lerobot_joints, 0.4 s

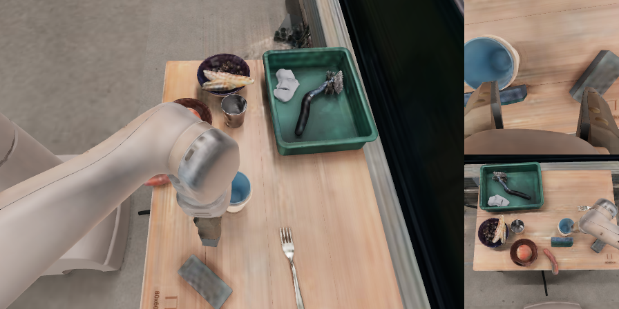R joints -29 36 64 97 -42 66 -121, 482 -161 141, 11 -2 -99, -17 -99 0, 105. Camera 502 -329 754, 4 45 -89, 100 -7 0
{"j1.pos": -28.8, "j2.pos": 36.0, "j3.pos": 63.5, "j4.pos": 97.5, "j5.pos": -41.8, "j6.pos": 65.5, "j7.pos": -121.1, "grip.pos": 65}

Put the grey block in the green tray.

{"j1.pos": -33.4, "j2.pos": 35.8, "j3.pos": 62.4, "j4.pos": 102.3, "j5.pos": -46.7, "j6.pos": 60.6, "j7.pos": -109.1, "grip.pos": 66}
